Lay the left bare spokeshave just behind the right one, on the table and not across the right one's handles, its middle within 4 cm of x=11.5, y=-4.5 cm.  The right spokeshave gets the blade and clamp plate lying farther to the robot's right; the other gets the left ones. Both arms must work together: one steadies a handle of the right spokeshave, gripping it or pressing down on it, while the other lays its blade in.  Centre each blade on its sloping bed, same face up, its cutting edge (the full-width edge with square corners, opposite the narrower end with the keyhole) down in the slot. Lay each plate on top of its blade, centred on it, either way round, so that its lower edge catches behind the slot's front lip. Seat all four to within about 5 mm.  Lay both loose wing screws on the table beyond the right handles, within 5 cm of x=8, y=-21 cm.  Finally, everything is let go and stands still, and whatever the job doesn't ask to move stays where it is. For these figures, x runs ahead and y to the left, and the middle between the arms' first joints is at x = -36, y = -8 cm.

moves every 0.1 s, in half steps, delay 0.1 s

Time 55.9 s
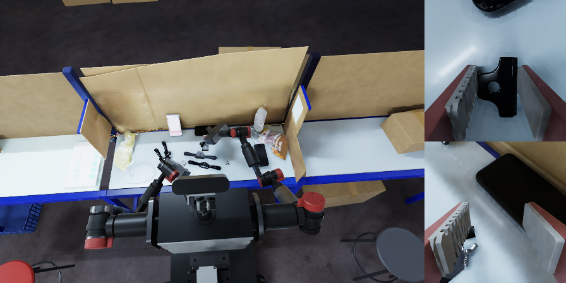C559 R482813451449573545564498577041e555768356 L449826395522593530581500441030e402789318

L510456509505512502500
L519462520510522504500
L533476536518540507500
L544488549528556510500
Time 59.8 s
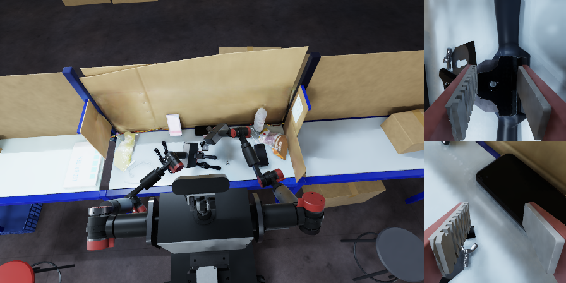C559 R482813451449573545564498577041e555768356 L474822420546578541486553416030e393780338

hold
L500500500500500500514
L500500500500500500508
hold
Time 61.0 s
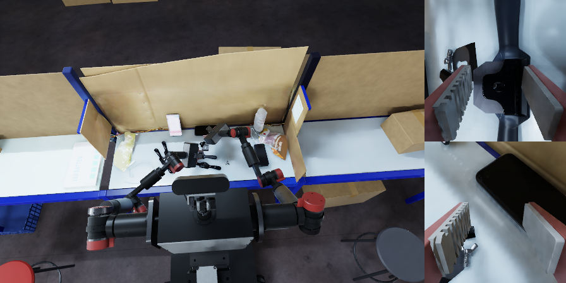C559 R482813451449573545564498577041e555768356 L474822419546578541486552416038e393780338

L487454505
L479444522
R503502477491514493500 L453460537
R505506456480528484500 L428482546
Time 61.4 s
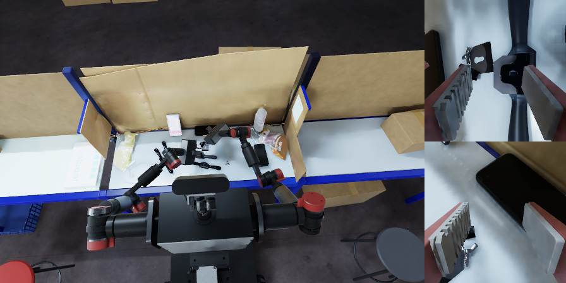C559 R483813449452576545568500573041e553768356 L469812422547578540485552416038e390777341

R505508455481528480500 L438492537
R503512455483526481500 L457496527
R501522471489518489500 L479498513
R499532487496508495500 L494498502
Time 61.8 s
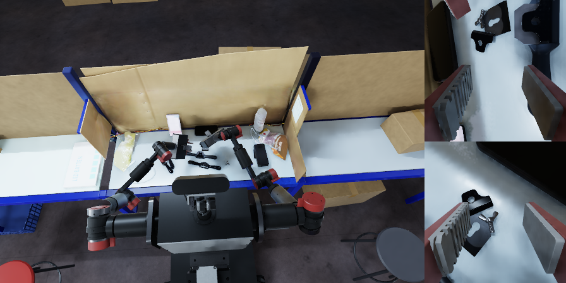C559 R483816440470586542580499560041e548767354 L459811428546579541486552416038e384775344

R500520496
R499504498
hold
hold
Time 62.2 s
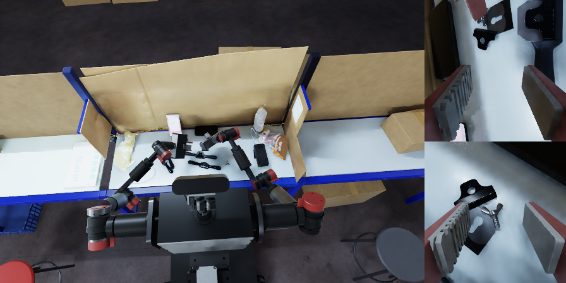C559 R483819439472586542581499558041e547767353 L459811428546579541486552416038e383774344

R500516500500488500480
R499532498498476501480
R502530499498482501488
R502522499500490500500
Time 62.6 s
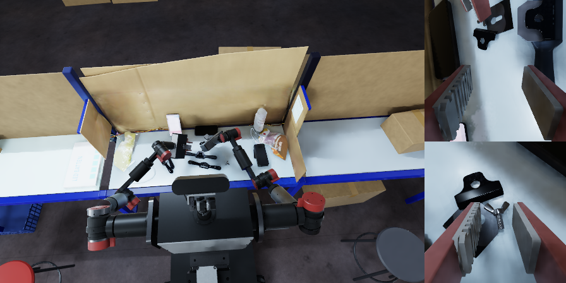C559 R483823439467587538575499567023e548767354 L459811428546579541486552416038e383774344

R500518500
R500516500
R500508500
hold
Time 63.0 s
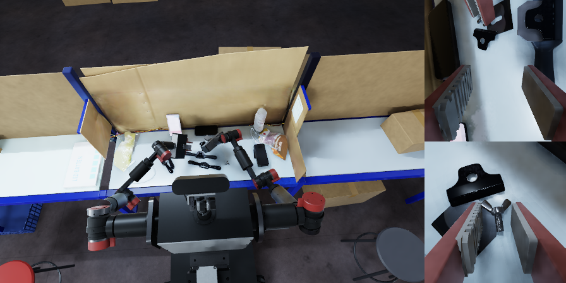C559 R483826439466586537573499569022e549767354 L459811428546579541486552416038e383774344

hold
hold
R502502499500500500484
R502502499500500500484
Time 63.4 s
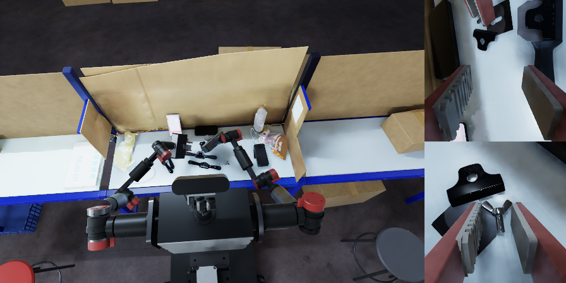C559 R482826439465586537573499569017e549767354 L459811428546579541486552416038e383774344

R500500500500500500493
hold
hold
hold
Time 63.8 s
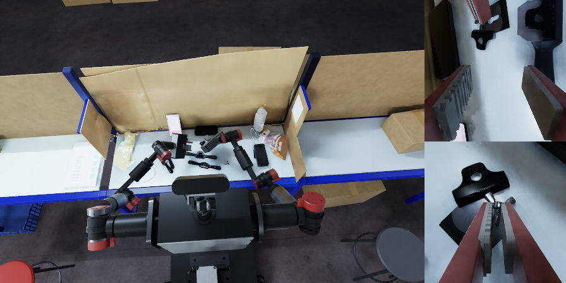C559 R482826439465586537573499569006e549767354 L459811428546579541486552416038e383774344

R500500500500500500505
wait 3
R500476500
R502452499
R517456484
R533466471
R562484446
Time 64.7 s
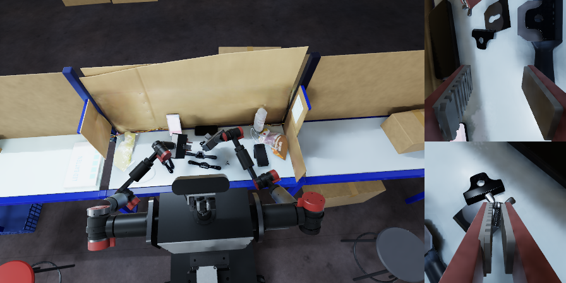C559 R485818437466586537572499569006e551770352 L459811428546579541486552416038e383774344

R584498426
R589498423
R587500424
R570508440
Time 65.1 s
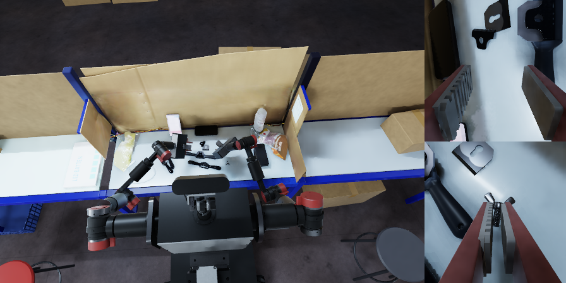C559 R502816422466586537572499569006e561781341 L459811428546579541486552416038e383774344

R549516457500498500500
R525528476
R509538492
R503534497
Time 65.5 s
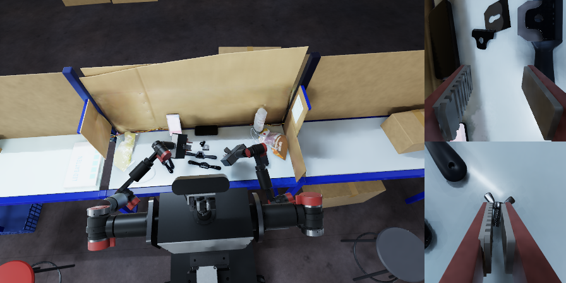C559 R511820414465586537572499570006e568787332 L459811428546579541486552416038e383774344

R500528500
R498514501
hold
hold
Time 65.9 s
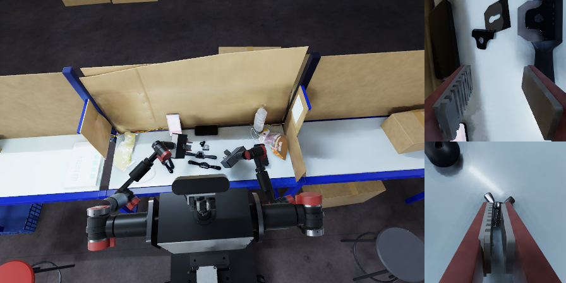C559 R512825414466586537572499570006e569788330 L459811428546579541486552416038e384774344

hold
R500498500500500500539 L504502509494482496517
R500500500500500500539 L509504516490466491517
R500500500500500500529 L514504522487448486509
